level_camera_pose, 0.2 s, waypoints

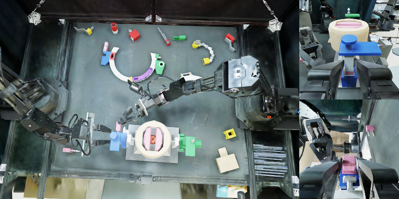R -117 884 157, -88 4 -48, 2 100 3, 21. L -128 839 94, 96 27 -7, -7 0 -100, 16. Camera 1008, 0 96 27, 100 0 0
R471721289412504452502600503021 L468710273596527493493500400016

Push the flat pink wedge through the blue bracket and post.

R470721289412503453503600501000 L468710274596526493493500400000
